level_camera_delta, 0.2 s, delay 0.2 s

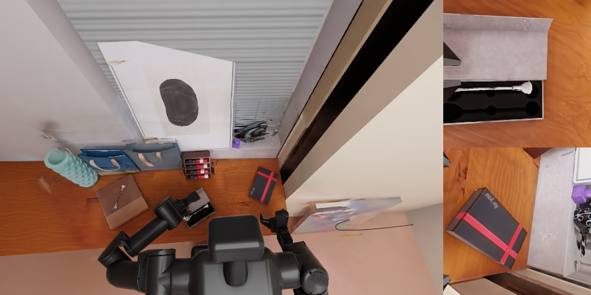R 260 1198 216, -14 59 80, 98 -3 19, 107. L -202 1273 231, 20 97 13, 54 0 -84, 17. Camera 1358, -1 90 45, 100 1 0

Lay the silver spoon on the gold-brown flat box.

L547508492500500499501
